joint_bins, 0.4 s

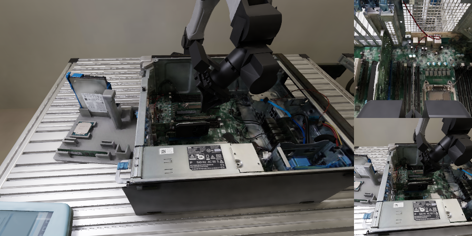R joints 36 123 103 -77 37 101, 359 176 87, 27 -54 -79, -89 -45 1, 2. Camera 747 245 451, -64 -26 -73, -39 92 2

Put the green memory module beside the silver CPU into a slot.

128 128 127 128 128 128 0
